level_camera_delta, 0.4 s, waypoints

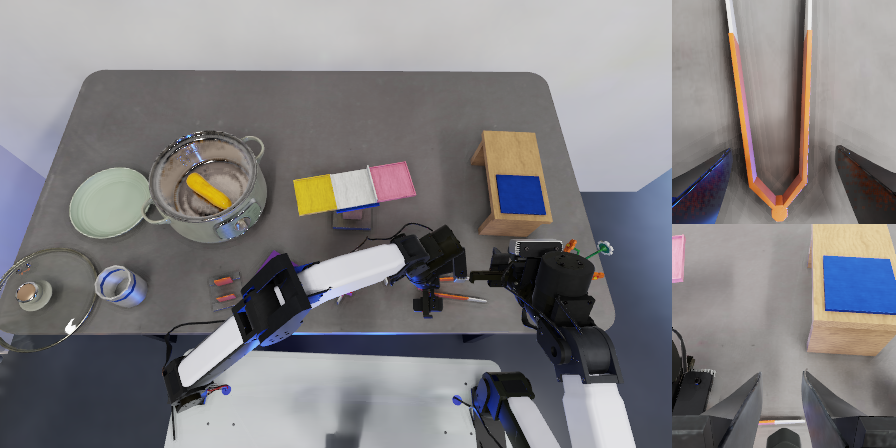R 306 654 239, 0 64 77, 100 0 0, 24. L 217 837 221, 40 91 -4, -8 -2 -100, 64. Camera 855, 0 91 41, 100 0 0

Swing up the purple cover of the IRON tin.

R500500500500500500501 L472448507498494498478
